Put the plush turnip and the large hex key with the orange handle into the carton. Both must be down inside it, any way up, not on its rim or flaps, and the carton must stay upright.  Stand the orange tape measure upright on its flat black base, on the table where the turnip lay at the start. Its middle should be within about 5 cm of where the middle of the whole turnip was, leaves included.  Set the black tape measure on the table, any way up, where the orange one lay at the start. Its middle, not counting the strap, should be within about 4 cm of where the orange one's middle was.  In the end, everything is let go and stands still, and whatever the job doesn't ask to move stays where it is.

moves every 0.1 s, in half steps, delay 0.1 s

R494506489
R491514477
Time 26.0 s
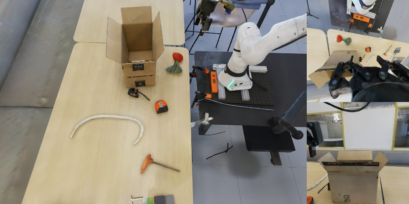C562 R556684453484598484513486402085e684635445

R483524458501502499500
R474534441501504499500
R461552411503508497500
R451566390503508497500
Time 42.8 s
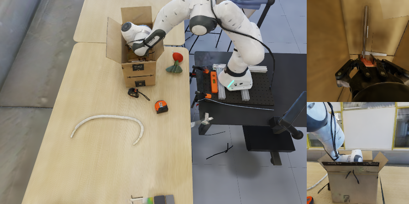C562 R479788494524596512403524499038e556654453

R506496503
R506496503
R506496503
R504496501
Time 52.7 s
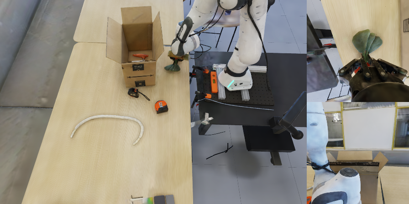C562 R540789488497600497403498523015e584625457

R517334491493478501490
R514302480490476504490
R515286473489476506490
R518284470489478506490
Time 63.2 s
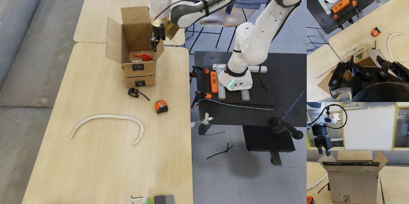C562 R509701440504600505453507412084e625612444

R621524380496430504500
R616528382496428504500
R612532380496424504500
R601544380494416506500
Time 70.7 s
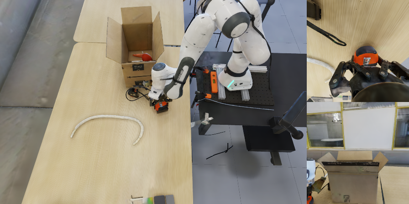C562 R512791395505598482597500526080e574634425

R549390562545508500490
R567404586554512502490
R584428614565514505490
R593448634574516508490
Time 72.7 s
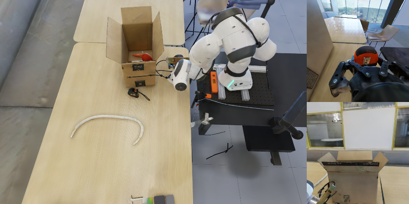C562 R544778486504539592600495497080e579643402

R480522523516498510490
R480516517513500510490
R483510514509500508490
R486504511507502510490
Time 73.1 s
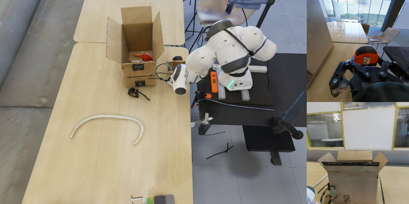C562 R543784488502533594600496499080e574652397

R490498510504502510490
R492496509503502508490
R493496507503502508514
R493496507503502508505
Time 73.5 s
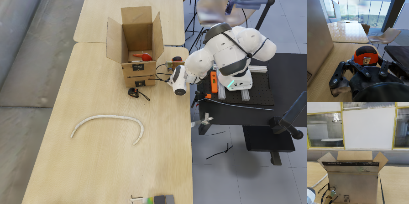C562 R542785488502532595600497499080e573654396

R493496507501502507505
R493496507501502507500
R493494504501502507500
R493492504501502507500
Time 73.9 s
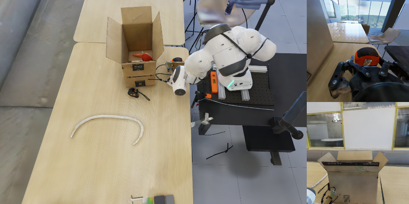C562 R542786488502531595600497499084e573655396

R494492503501502507500
R496492504
R497492503
R497492500
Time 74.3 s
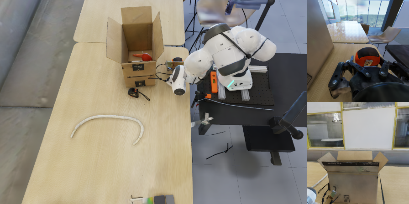C562 R542786489502531595600499498084e572655396

R497492500
R497492500
R499492499
R499494499
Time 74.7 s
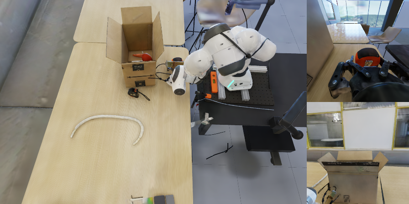C562 R541786489502531595600500498084e572655396

R500496497
R500496497
hold
hold
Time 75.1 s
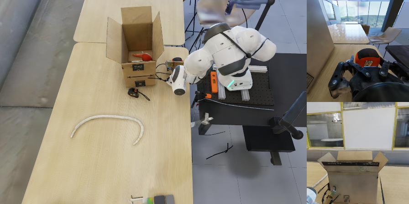C562 R541785489501530595600500498084e572655396

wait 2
R504500501
R504500501
R504500501
R504500501
R506494497
R507486493
R506478491
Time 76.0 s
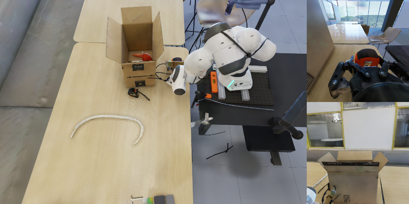C562 R541785489501531595600500498084e572654397

R504472487
R503454480
R500440475
R497428458497500503500
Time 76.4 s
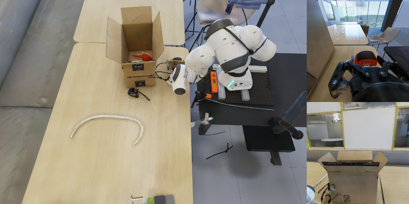C562 R542781488502530595600501498084e575650399

R495424445494502509500
R489432414485508524500
R486442386478514537500
R478448357471524553500
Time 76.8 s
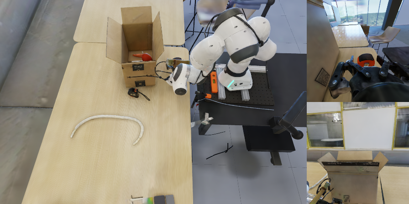C562 R539772479500533594600508497084e582639402

R472452340468528561500
R465456331464534565500
R455458326461538568500
R442462331458544568500
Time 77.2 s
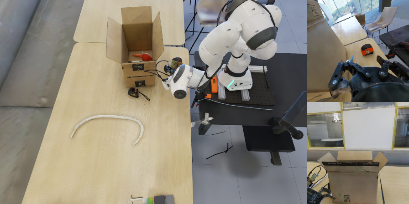C562 R534765460500546589594531484084e591629408

R429466335457548567500
R412476347455552565500
R396486355452556563500
R370510375451560561500
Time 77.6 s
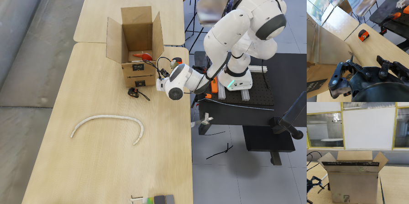C562 R523758434499566575568555452084e597624414

R349532394450562560500
R331556424454564556500
R320576444458564551500
R316592459462562544500
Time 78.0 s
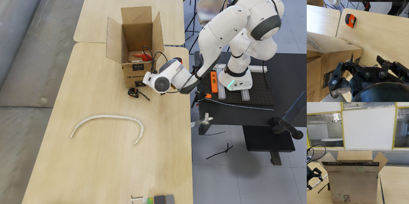C562 R503757420498583555531553421084e592626414

R314604469466558540500
R333602473472550534500
R351600477478544528500
R384588476483532520500
